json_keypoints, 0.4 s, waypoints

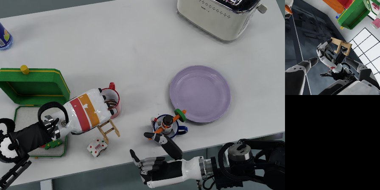R 319 -14 177, 76 63 17, -43 67 -60, 55, tips -7 93 205, -9 170 212, -16 119 145, -37 124 145, -55 128 144. L 401 74 195, 19 -13 -97, 35 -91 19, 38, tips -16 115 185, -12 181 186, 1 134 131, 21 141 129, 39 150 128. Camera 148 9 948, 37 -7 -93, -18 -98 0
{"right": {"points": [228.4, -89.7, 156.1, 335.1, -39.1, 199.3, 303.1, 11.4, 154.2], "thumb": [-7.3, 92.9, 205.1], "index": [-8.9, 170.3, 211.5], "middle": [-16.1, 118.9, 144.7], "ring": [-36.5, 123.5, 144.8], "little": [-54.9, 128.1, 144.2]}, "left": {"points": [377.6, 89.7, 312.1, 410.9, 47.8, 200.9, 390.4, 100.5, 189.8], "thumb": [-16.2, 115.3, 185.1], "index": [-11.7, 180.7, 186.4], "middle": [1.2, 134.2, 131.1], "ring": [20.7, 141.0, 129.5], "little": [38.6, 149.8, 128.2]}}

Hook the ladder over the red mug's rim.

{"right": {"points": [217.1, -55.7, 167.5, 337.2, -21.4, 188.7, 297.3, 41.8, 157.7], "thumb": [-7.3, 93.4, 205.1], "index": [-8.9, 169.8, 211.5], "middle": [-16.1, 119.0, 144.5]}, "left": {"points": [374.6, 82.6, 316.1, 401.7, 57.3, 201.5, 395.1, 75.8, 197.6], "thumb": [-16.2, 115.1, 185.2]}}
